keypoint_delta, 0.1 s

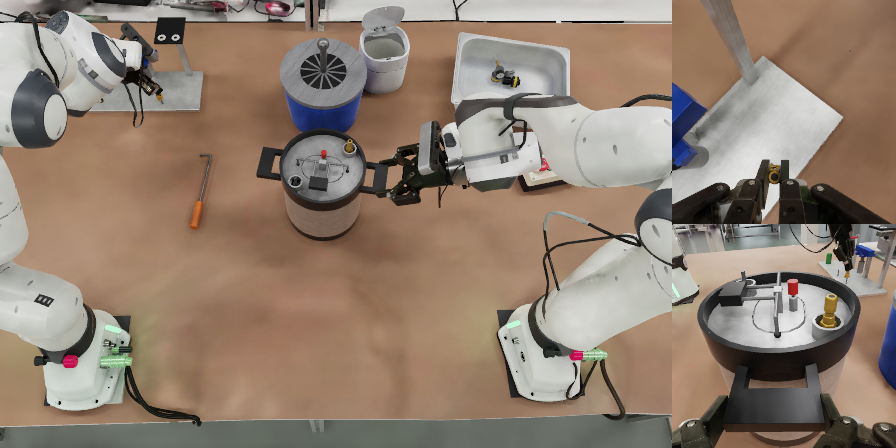R 120 1060 611, -84 53 12, 14 0 99, 77. L -470 1168 952, 30 91 27, 66 0 -75, 13. Camera 1250, 2 91 42, 100 -2 0

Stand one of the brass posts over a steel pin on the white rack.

R500500500506500539495500460 L500506502492499510508499491
